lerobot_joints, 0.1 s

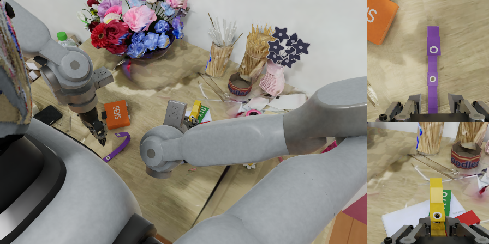R joints 26 73 -94 124 116 25 76, 441 23 158, 75 17 -63, 22 -97 0, 19. L joints 111 41 -44 -135 -150 25 -39, 251 236 117, 0 0 -100, -28 -96 0, 35. Camera -14 -225 848, 50 31 -81, 52 -85 0
{"right_j1.pos": 25.5, "right_j2.pos": 73.2, "right_j3.pos": -94.4, "right_j4.pos": 124.2, "right_j5.pos": 115.6, "right_j6.pos": 25.2, "right_j7.pos": 76.0, "right_grip.pos": 19, "left_j1.pos": 111.1, "left_j2.pos": 41.3, "left_j3.pos": -43.9, "left_j4.pos": -134.7, "left_j5.pos": -150.3, "left_j6.pos": 25.1, "left_j7.pos": -38.5, "left_grip.pos": 35}

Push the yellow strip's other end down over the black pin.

{"right_j1.pos": 24.8, "right_j2.pos": 73.4, "right_j3.pos": -94.9, "right_j4.pos": 123.4, "right_j5.pos": 115.1, "right_j6.pos": 25.4, "right_j7.pos": 75.5, "right_grip.pos": 8, "left_j1.pos": 111.1, "left_j2.pos": 41.3, "left_j3.pos": -43.9, "left_j4.pos": -134.7, "left_j5.pos": -150.3, "left_j6.pos": 25.1, "left_j7.pos": -38.5, "left_grip.pos": 34}
